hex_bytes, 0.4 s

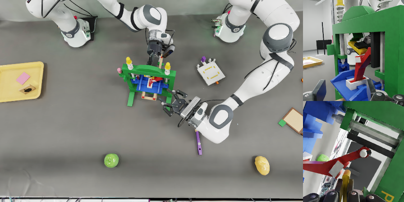R -40 827 420, -17 16 -97, 37 -91 -21, 8. L 31 871 327, -77 -1 64, 64 0 77, 60. Camera 1061, -4 95 32, 100 4 0

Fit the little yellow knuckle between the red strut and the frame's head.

7FE8027FE800800800FF38008008008008008004B6
